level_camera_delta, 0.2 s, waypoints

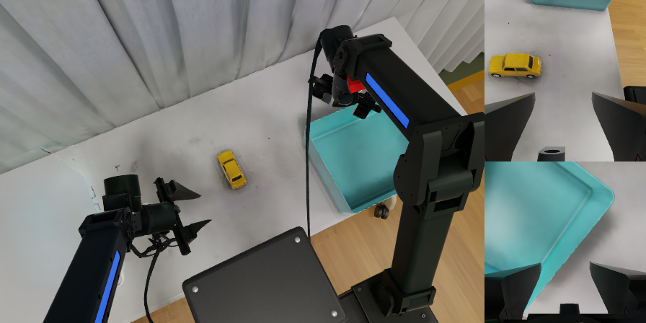R 243 703 366, 21 97 8, -82 13 55, 61. L -88 699 113, 70 67 25, 42 -10 -90, 59. Camera 844, 0 95 31, 100 0 0

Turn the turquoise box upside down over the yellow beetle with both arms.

R559499526506525495499 L500500500500500500501
